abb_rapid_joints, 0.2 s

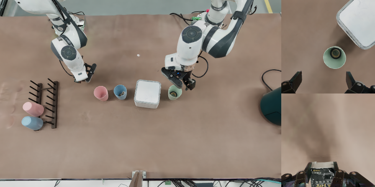R joints 5 11 18 -144 -16 145 -33, 384 -365 52, -12 -16 -98, 95 -32 -6, 43. L joints -15 10 -20 -116 15 128 7, 517 234 232, 11 9 -99, -75 -65 -14, 84. Camera 873 34 1054, -35 -1 -94, 0 100 -2
T_ROB_R: MoveAbsJ [5.0,11.4,18.2,-143.6,-16.2,144.6,-32.8], vmax, fine, tool0;
T_ROB_R: g_MoveTo 42.8;
T_ROB_L: MoveAbsJ [-14.9,9.7,-19.6,-116.1,14.9,128.4,7.3], vmax, fine, tool0;
T_ROB_L: g_MoveTo 84.4;

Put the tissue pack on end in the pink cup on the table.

T_ROB_R: MoveAbsJ [0.5,-2.8,21.0,-148.9,5.4,144.2,-56.4], vmax, fine, tool0;
T_ROB_R: g_MoveTo 3.1;
T_ROB_L: g_MoveTo 84.6;
